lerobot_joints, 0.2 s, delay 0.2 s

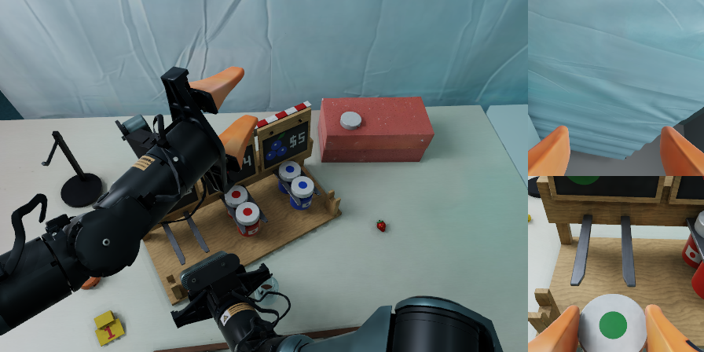R joints 69 108 -41 61 -42 -27, 265 37 100, 78 39 -49, 45 -89 0, 46. L joints -52 83 -67 -48 -18 -60, 337 -33 426, 80 -60 2, 14 22 97, 63. Camera -13 -46 746, 59 -3 -80, -5 -100 0
{"right_j1.pos": 69.1, "right_j2.pos": 108.4, "right_j3.pos": -41.3, "right_j4.pos": 60.9, "right_j5.pos": -42.2, "right_j6.pos": -26.7, "right_grip.pos": 46, "left_j1.pos": -52.0, "left_j2.pos": 82.6, "left_j3.pos": -66.9, "left_j4.pos": -48.0, "left_j5.pos": -18.4, "left_j6.pos": -59.6, "left_grip.pos": 63}

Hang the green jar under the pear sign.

{"right_j1.pos": 68.5, "right_j2.pos": 109.7, "right_j3.pos": -44.6, "right_j4.pos": 61.8, "right_j5.pos": -40.8, "right_j6.pos": -29.2, "right_grip.pos": 0, "left_j1.pos": -52.0, "left_j2.pos": 82.6, "left_j3.pos": -66.9, "left_j4.pos": -48.0, "left_j5.pos": -18.4, "left_j6.pos": -59.6, "left_grip.pos": 64}
